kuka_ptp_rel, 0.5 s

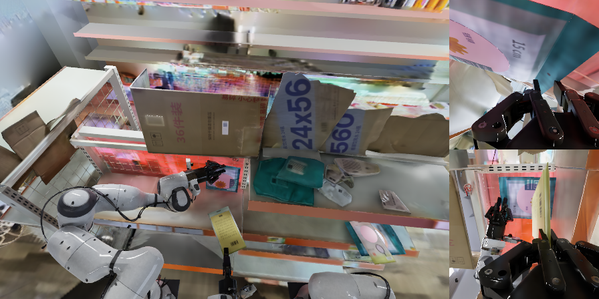R joints -4 -67 119 -146 -34 137 52, 176 41 113, 100 6 -4, -4 -1 -100, 8. L joints -117 -76 110 -143 35 202 121, 557 66 223, 50 -84 -20, 44 5 89, 26. Camera -94 75 1138, 65 -1 -76, 2 -100 3

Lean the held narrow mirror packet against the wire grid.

R: GRIP(0.3)
L: PTP_REL {A1 3.41, A2 -5.43, A3 0.85, A4 -2.12, A5 6.15, A6 0.04, A7 3.61}
L: GRIP(32.3)
